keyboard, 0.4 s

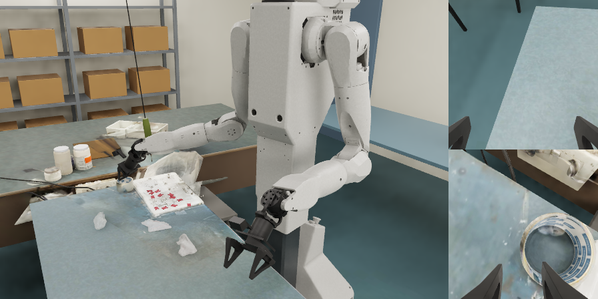R -502 792 1780, -54 80 26, 46 2 89, 34. L 41 654 872, -50 61 -62, -68 17 71, 90. Base. Head -55 55. Camera 882, 0 34 94, 100 0 0

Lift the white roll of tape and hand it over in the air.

R> a11 w6 i1 q2 j2 z2 L> x1
